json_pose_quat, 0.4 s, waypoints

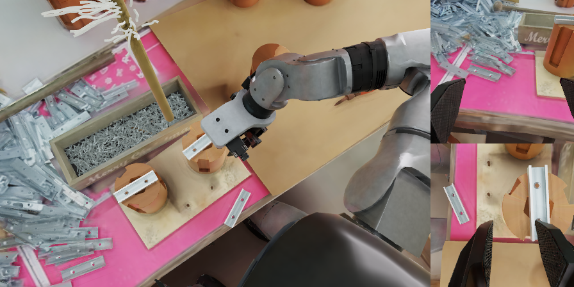R 215 -131 136, 16 50 -85, 97 -26 3, 35. L 163 150 125, 95 -12 -31, -13 -99 -2, 82. Camera 119 16 756, 17 -21 -96, -79 -62 0
{"right": {"position": [0.215, -0.131, 0.136], "rotation": [0.152, -0.761, -0.590, -0.225], "gripper": 0.035}, "left": {"position": [0.163, 0.150, 0.125], "rotation": [0.029, 0.806, -0.059, 0.589], "gripper": 0.082}}

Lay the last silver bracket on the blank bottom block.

{"right": {"position": [0.160, -0.111, 0.116], "rotation": [0.165, -0.726, -0.635, -0.205], "gripper": 0.036}, "left": {"position": [0.163, 0.150, 0.124], "rotation": [0.029, 0.806, -0.059, 0.588]}}
